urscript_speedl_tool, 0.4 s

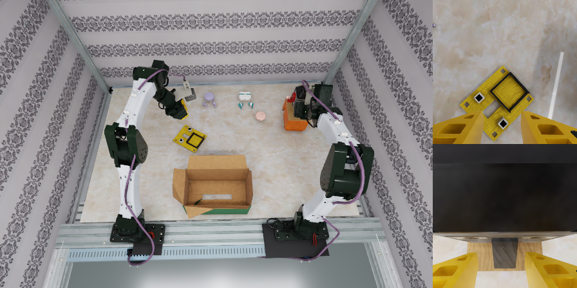R 356 802 619, 3 74 68, 100 1 -5, 37. L -138 772 586, 55 84 2, 26 -14 -96, 29. Camera 956, -1 87 49, 100 1 0

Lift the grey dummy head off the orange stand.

speedl(in_tool([0.000, 0.000, -0.002, 0.00, 0.00, 0.00]), a=5) # right
rq_move(157) # right
speedl(in_tool([0.000, 0.000, 0.000, 0.00, 0.00, 0.00]), a=5) # left
rq_move(172) # left
